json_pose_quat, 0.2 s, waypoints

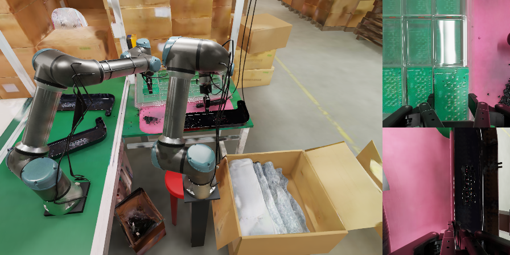R 482 -420 827, -62 0 -79, -79 0 62, 7. L 669 -72 893, 0 0 -100, -100 -7 0, 59. Camera -503 -207 1670, 71 -8 -70, -11 -99 0
{"right": {"position": [0.482, -0.420, 0.827], "rotation": [0.232, 0.669, -0.668, -0.230], "gripper": 0.007}, "left": {"position": [0.669, -0.072, 0.893], "rotation": [0.001, 0.732, -0.682, -0.001], "gripper": 0.059}}

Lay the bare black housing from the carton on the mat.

{"right": {"position": [0.482, -0.420, 0.817], "rotation": [0.233, 0.670, -0.666, -0.231], "gripper": 0.000}, "left": {"position": [0.670, -0.072, 0.893], "gripper": 0.019}}
